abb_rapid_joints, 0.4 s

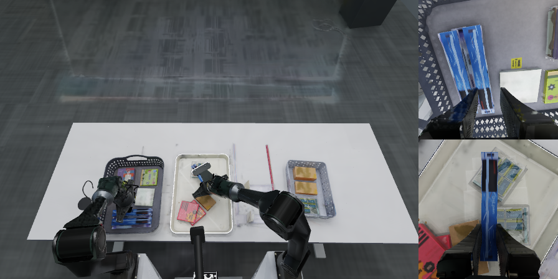R joints 51 107 -62 -22 26 35, 300 -4 56, 37 20 -91, 51 -86 2, 19. L joints 5 84 -38 -4 48 -78, 211 309 76, 0 -1 -100, 99 -11 0, 30. Camera -84 -18 1031, 54 0 -84, -1 -100 -1
T_ROB_R: MoveAbsJ [50.6,107.4,-61.8,-22.1,26.4,34.6], vmax, fine, tool0;
T_ROB_R: g_MoveTo 18.8;
T_ROB_L: MoveAbsJ [5.3,83.8,-37.5,-3.9,47.8,-78.0], vmax, fine, tool0;
T_ROB_L: g_MoveTo 29.5;

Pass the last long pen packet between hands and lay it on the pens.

T_ROB_R: MoveAbsJ [57.7,103.7,-62.6,-16.2,29.2,24.8], vmax, fine, tool0;
T_ROB_R: g_MoveTo 6.2;
T_ROB_L: MoveAbsJ [-11.4,84.6,-46.5,-2.4,54.4,-83.3], vmax, fine, tool0;
T_ROB_L: g_MoveTo 29.8;
